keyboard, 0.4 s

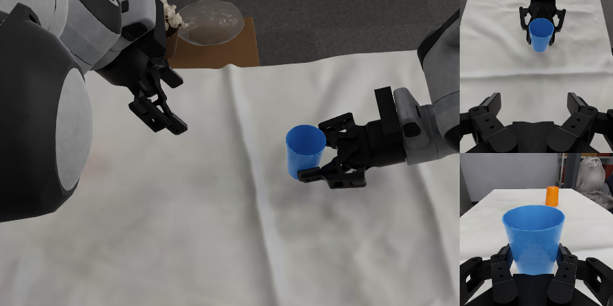R 123 866 663, -95 31 -3, -3 1 100, 53. L -76 727 657, 55 83 6, 11 0 -99, 85. Camera 946, 0 79 62, 100 0 0

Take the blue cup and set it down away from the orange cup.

R> d59 f7 s2 x40 L> r2 x1
